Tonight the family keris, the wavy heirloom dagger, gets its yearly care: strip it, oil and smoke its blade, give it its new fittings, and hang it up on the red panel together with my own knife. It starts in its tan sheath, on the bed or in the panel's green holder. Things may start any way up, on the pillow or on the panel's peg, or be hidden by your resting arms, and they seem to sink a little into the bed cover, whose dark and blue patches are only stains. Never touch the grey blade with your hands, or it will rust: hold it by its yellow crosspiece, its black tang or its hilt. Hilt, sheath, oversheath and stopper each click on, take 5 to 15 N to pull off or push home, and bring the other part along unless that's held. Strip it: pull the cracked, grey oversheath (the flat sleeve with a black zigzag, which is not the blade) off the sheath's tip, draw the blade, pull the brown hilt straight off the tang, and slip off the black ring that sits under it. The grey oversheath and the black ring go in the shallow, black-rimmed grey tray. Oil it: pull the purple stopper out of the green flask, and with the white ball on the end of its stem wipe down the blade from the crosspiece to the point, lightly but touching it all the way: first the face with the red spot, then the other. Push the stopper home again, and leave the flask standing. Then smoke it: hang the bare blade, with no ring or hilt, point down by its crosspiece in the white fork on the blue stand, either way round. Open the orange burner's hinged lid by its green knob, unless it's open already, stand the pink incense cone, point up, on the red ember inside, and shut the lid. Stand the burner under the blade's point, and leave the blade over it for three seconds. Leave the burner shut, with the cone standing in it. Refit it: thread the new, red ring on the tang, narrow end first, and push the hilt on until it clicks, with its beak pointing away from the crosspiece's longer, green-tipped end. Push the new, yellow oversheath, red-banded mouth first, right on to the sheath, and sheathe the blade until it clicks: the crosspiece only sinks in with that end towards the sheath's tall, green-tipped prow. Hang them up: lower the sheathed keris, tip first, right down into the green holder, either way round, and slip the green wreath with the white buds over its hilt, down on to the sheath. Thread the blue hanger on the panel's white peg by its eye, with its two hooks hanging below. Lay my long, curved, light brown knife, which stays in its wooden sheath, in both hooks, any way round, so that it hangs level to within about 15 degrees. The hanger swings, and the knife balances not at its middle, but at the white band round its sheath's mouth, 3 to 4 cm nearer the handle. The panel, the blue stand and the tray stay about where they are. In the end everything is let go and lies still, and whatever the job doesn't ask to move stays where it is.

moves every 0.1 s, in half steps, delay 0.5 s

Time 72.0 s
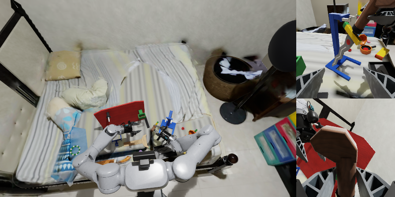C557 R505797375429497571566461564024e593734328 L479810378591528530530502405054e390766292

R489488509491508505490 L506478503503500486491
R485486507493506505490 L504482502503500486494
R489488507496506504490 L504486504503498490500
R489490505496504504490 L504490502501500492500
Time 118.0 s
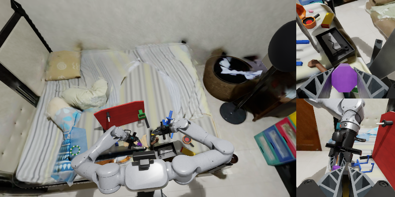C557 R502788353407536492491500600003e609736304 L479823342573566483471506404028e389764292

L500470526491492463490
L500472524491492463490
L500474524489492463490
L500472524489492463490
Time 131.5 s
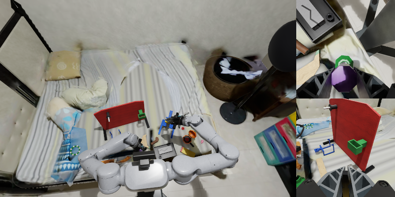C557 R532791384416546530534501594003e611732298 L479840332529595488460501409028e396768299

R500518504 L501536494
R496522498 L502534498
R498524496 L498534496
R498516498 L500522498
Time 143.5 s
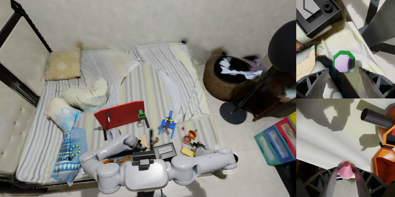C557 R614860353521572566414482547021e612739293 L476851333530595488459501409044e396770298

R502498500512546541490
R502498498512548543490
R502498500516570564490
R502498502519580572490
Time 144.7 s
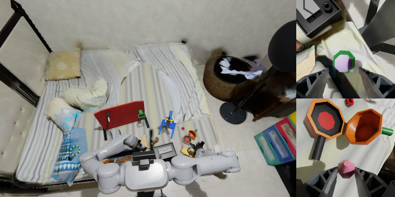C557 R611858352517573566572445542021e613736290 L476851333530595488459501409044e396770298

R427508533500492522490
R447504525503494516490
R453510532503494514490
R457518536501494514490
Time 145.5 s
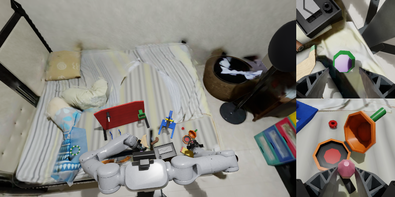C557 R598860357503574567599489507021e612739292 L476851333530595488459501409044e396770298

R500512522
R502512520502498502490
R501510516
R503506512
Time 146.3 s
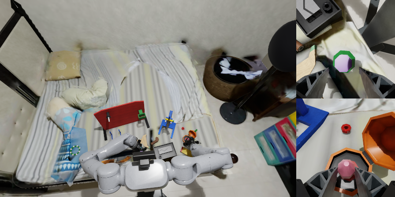C557 R591866366494575566599498511021e609746297 L476851333530595488459501409044e396770298

R501504508
R502500504
hold
hold
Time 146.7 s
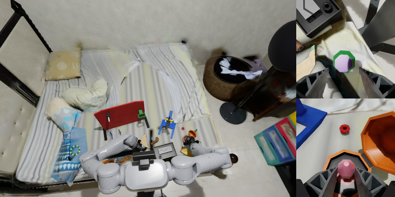C557 R592868368494574567599498511021e608747298 L476851333530595488459501409044e396770298

hold
hold
hold
R496518502
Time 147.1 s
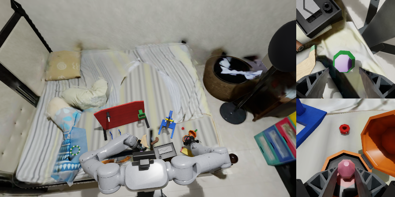C557 R592868368493575566599499511021e607749299 L476851333530595488459501409044e396770298

R496536500502500502490
R494538497
R497530494
R498516498498500500514
R498508498498500500511
R500502498500500500509
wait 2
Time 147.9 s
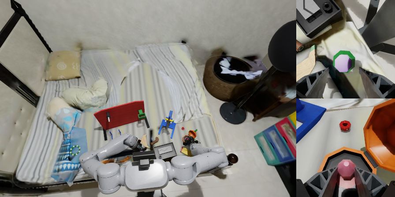C557 R592874369492574567599500511021e606753300 L476851333530595488459501409044e396770298

hold
R504480478
R504458460
R515442463495504506500
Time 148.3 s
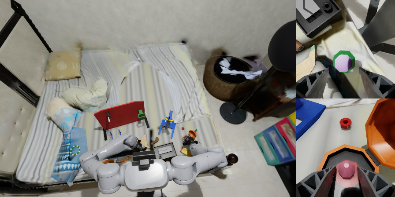C557 R591874369492574567599500511031e606752299 L476851333530595488459501409044e396770298

R524436478491508513500
R532434503488514521500
R532438519487516527500
R533440529487516527500
R537444530485514527500
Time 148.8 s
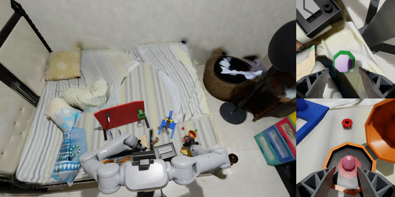C557 R591869362491575565599502511031e608747297 L476851333530595488459501409044e396770298

R543446532485516527500
R547450534488516525500
R547456536488516525500
R549462539485516527500
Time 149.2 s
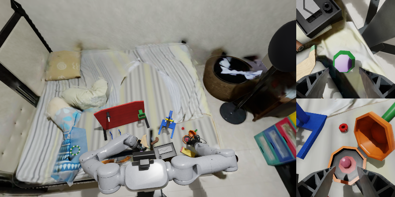C557 R596858363482580558598522499031e612737292 L476851333530595488459501409044e396770298

R531476529493510515500
R527488529495508514500
R524494522490508519500
R531492529493510515500
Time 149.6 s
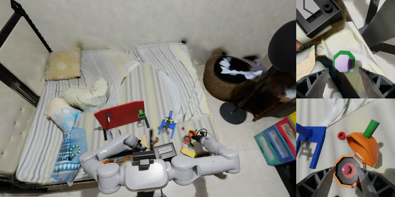C557 R603849368472581551590540485031e613734291 L476851333530595488459501409044e396770298

R524500524493508511506
R516504520495506510506
R512506517497504508500
R511504513497504508500
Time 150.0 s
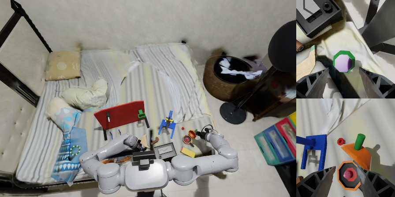C557 R610845372464581547583551476031e612736294 L476851333530595488459501409044e396770298

R509506509495504506500
R507506507496502504500
R505504509497502506500
R507504509
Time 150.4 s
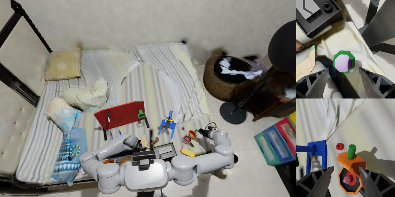C557 R614845376460579545577556470037e610741298 L476851333530595488459501409044e396770298

R507506507498502504500
R504504502
R502504500
hold
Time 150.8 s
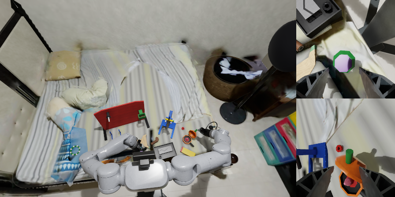C557 R615846378457579545574559467037e608744301 L476851333530595488459501409044e396770298

hold
hold
hold
hold
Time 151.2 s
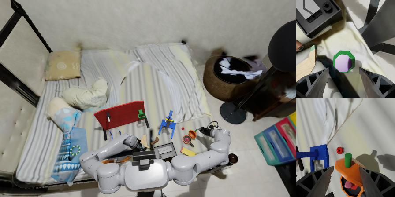C557 R616846379456578545572560466037e606747304 L476851333530595488459501409044e396770298

hold
R487522509
R476542518500500498500
R468546523
R474540522
R484526517
R485520511
R493510505500500500463
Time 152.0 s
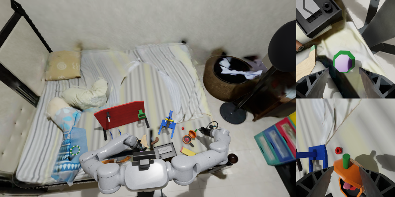C557 R615850380457579544573559466037e605749305 L476851333530595488459501409044e396770298

R496504502500500500463
R500500500500500500476
R500500500500500500486
R500500500500500500486
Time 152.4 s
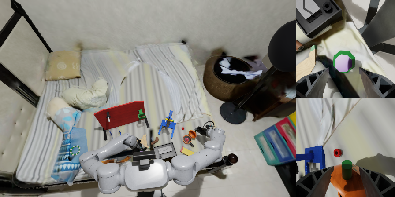C557 R611856383457579544573559466037e601755309 L476851333530595488459501409044e396770298

R500500500500500500486
R498494498502500496490
R496486498505500492490
R493482493509500489490
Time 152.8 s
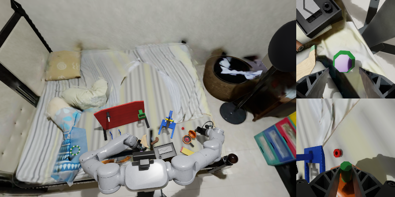C557 R611857384457579544573559466014e601755308 L476851333530595488459501409044e396770298

R491482491514500483490
R487480489518500478490
R483480484520500476490
R482480482520500476490
R480484480520500474490
R478488480520500474490
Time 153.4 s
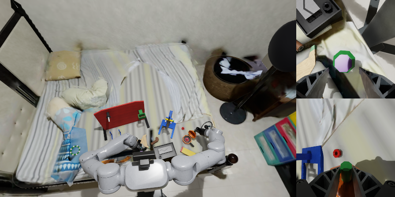C557 R609855383464580549579554469014e606748303 L476851333530595488459501409044e396770298

R476490478518500474490
R478494480518500476490
R480496482516500481490
R483498486511500485490
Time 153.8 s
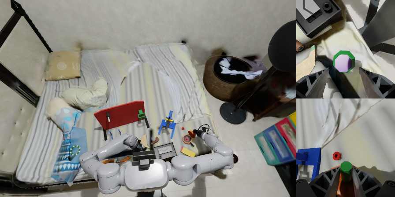C557 R606852380480577561588541477014e610741296 L476851333530595488459501409044e396770298

R485500489509500487490
R487502491507500491490
R489504491507500493490
R489504493507500493490
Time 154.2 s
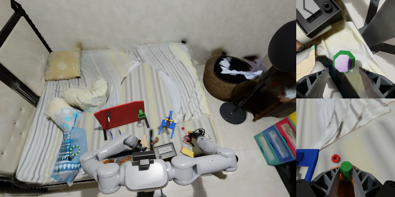C557 R602851377493570571594528482014e612738293 L476851333530595488459501409044e396770298

R487504493507500491490
R487504493505500492490
R490502495
R494500499
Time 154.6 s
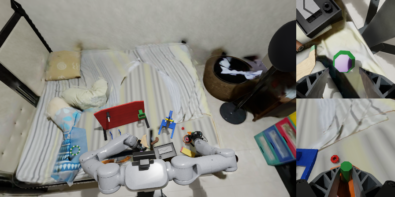C557 R600851376499566575596521483014e612739293 L476851333530595488459501409044e396770298

hold
hold
R498498502502500500515
R498498502502500500515
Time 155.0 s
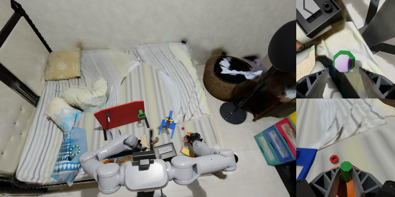C557 R599852374502563577597516484014e611740293 L476851333530595488459501409044e396770298

R498500502500500500512
hold
hold
hold
hold
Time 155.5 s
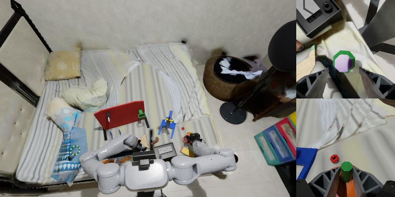C557 R599851375502563578597517484026e611741293 L476851333530595488459501409044e396770298

R500500500486498503500
R500502498469494505500
R505490507465494507500
R506492505465494507500
R505492507467494505500
R507494507467496505500
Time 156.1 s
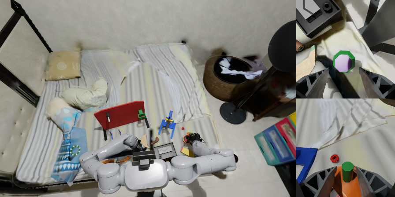C557 R598853373501568574597516484027e611740293 L476851333530595488459501409044e396770298

R507494507465496505500
R505496509465494507500
R503494512467494507500
R501496512467496507500
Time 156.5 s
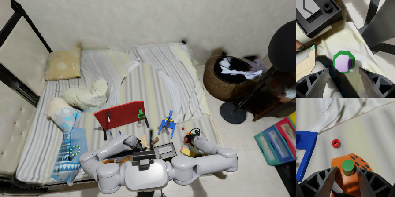C557 R597853372494585553597517485027e612736293 L476851333530595488459501409044e396770298

R497496514482498504472
R497496516498500502472
R500498504500500500485
R502498502500500500486
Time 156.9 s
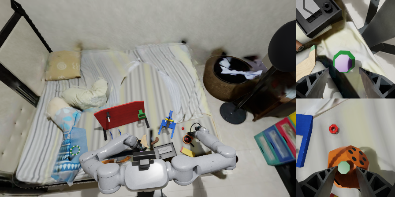C557 R599854371488596527597516485027e611738297 L476851333530595488459501409044e396770298

R502498502500500500486
R502500502500500500486
R500494500504502496490
R496490500507502495490
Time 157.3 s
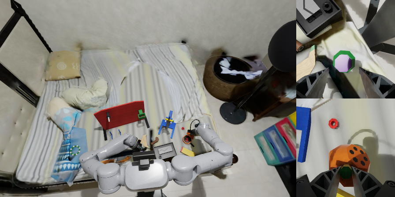C557 R598853372486597519597517484014e609740300 L476851333530595488459501409044e396770298

R491494493509500489490
R489498489514500483490
R482504482516500479490
R480508480518500476490
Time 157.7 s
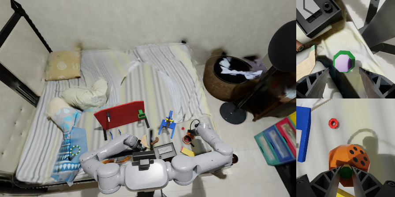C557 R598853373488597520598516484014e610739300 L476851333530595488459501409044e396770298

R478510478518498474490
R478512478518498476490
R478514478518500476490
R476518478518500476490
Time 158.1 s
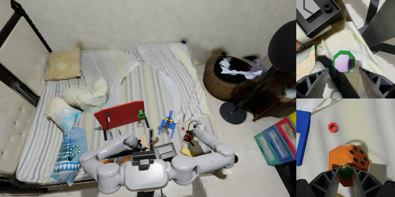C557 R596852372499596529599505485014e611738297 L476851333530595488459501409044e396770298

R474520480518498476490
R474522480518498476490
R474526480518500476490
R474528482516500475490
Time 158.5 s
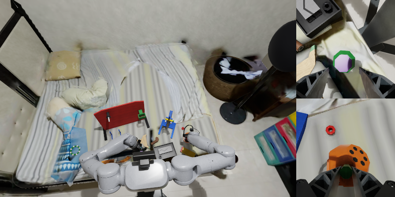C557 R593854369518588543598488484014e610740297 L476851333530595488459501409044e396770298

R475530484516498475490
R477530484518498476490
R479532484516500477490
R481530486514500481490
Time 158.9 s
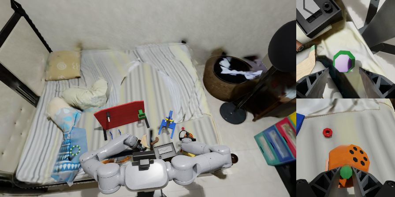C557 R590856367534576556594471481014e607747300 L476851333530595488459501409044e396770298

R485526489511498485490
R489522491509498487490
R493518493507500489490
R494516495505500492490
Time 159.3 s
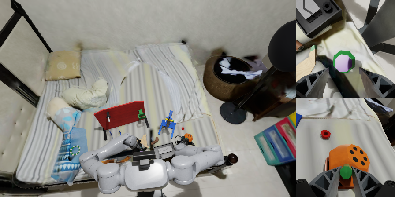C557 R587861365547560565587457476014e601759304 L476851333530595488459501409044e396770298

R494514495505500492490
R496512496505500492490
R496512496505500492490
R498510496505500494490
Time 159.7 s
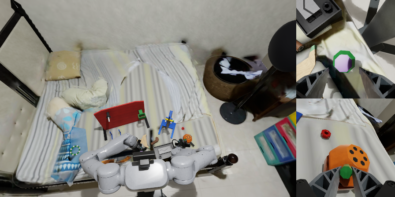C557 R586864364552549569582450473014e594767306 L476851333530595488459501409044e396770298

R498506496
R500502496
hold
hold
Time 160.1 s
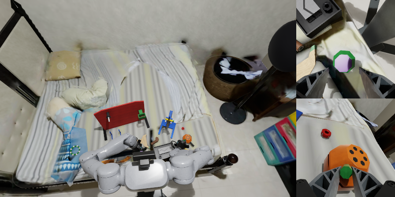C557 R585866363555544571580447471014e591771306 L476851333530595488459501409044e396770298

R502500498500500500521
R502500498500500500521
R502500498500500500517
hold
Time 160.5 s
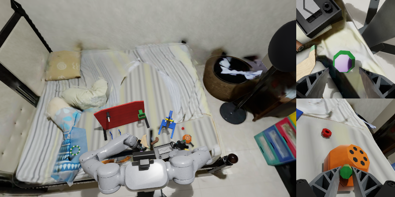C557 R584867363555543572579446471014e589773306 L476851333530595488459501409044e396770298

hold
hold
hold
R484488478
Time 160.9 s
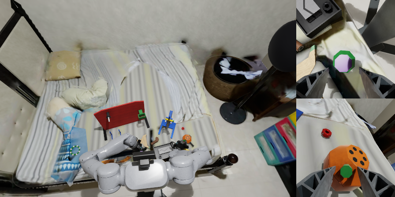C557 R584867363555543572579447471033e589773306 L476851333530595488459501409044e396770298

R468476457
R471486465
R492494475493490505500
R508492477491480511500e549462468
R530496479487474515500e564442462
R548502482485474515500
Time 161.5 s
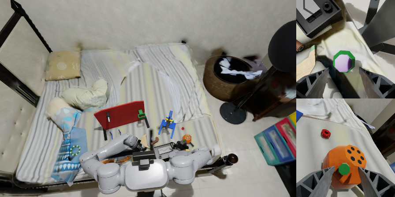C557 R582864359556542572579446470034e591772305 L476851333530595488459501409044e396770298

R553500491487472515500
R549500494489472515500
R551500497489472515500
R551500497487470515500
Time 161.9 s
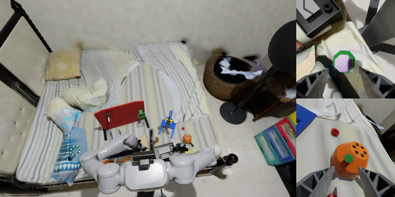C557 R580864354541551575587452485034e597766302 L476851333530595488459501409044e396770298

R556500497487472515500
R556500497489472515500
R553500497489472513500
R553502497487472513500
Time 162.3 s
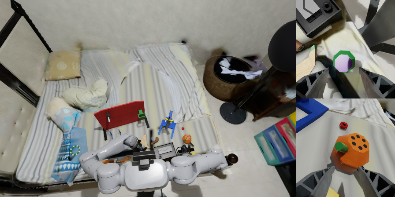C557 R586866352516563576593465509034e606754296 L476851333530595488459501409044e396770298

R546502500489474513500
R544500504493480511500
R534500503493484509500
R520502506498490504500
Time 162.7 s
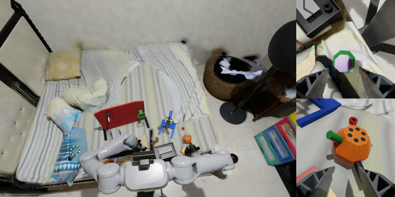C557 R594867350491571570592479533034e610745293 L476851333530595488459501409044e396770298

R513500507498492504500
R508502503495490506500
R516502505498492504500
R512502505498492504500
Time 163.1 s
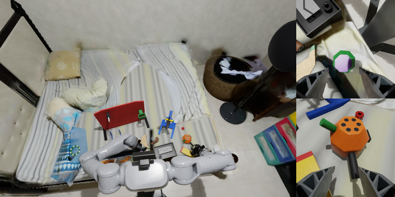C557 R601867349473574561587491549034e610744293 L476851333530595488459501409044e396770298

R510502503497492506500
R512502503497492506500
R510502503498492504500
R506502505
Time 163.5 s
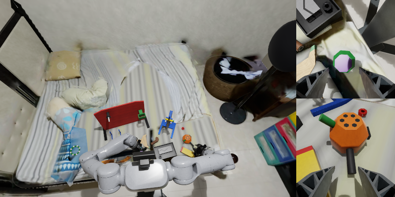C557 R604868349466575557583496555034e610746294 L476851333530595488459501409044e396770298

R502500504
hold
hold
hold
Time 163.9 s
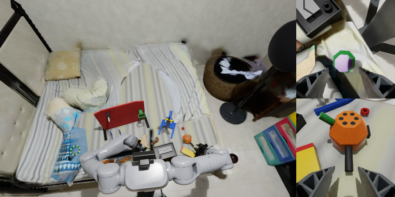C557 R605868349461575553580500560034e609748295 L476851333530595488459501409044e396770298

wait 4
R500500502 L496514524499488510500
R500498504 L493530550498474520500
R490518517 L498534562500470524500
R479536528 L500534562500470524500
R473542532 L500534562502470522500
R476538526 L500534562502470522500
